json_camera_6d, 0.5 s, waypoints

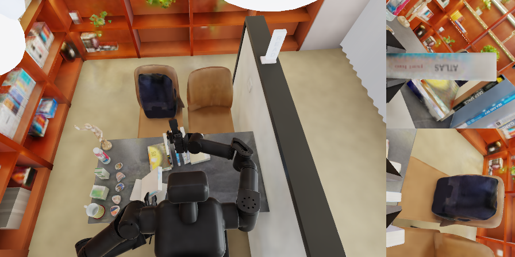R -133 21 1354, -27 -31 91, 95 -25 20, 32. L -265 415 1321, -14 -77 62, 80 27 53, 30. Camera 1480, -2 -49 -87
{"right": {"position": [-0.133, 0.021, 1.354], "rotation": [-0.171, -0.918, -0.358, 0.947, -0.253, 0.197], "gripper": 0.032}, "left": {"position": [-0.265, 0.415, 1.321], "rotation": [0.577, -0.573, -0.582, 0.804, 0.272, 0.529], "gripper": 0.030}}

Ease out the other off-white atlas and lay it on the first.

{"right": {"position": [-0.133, 0.021, 1.354], "rotation": [-0.171, -0.918, -0.357, 0.947, -0.253, 0.198], "gripper": 0.031}, "left": {"position": [-0.318, 0.432, 1.325], "rotation": [0.825, -0.403, -0.397, 0.560, 0.487, 0.670], "gripper": 0.000}}
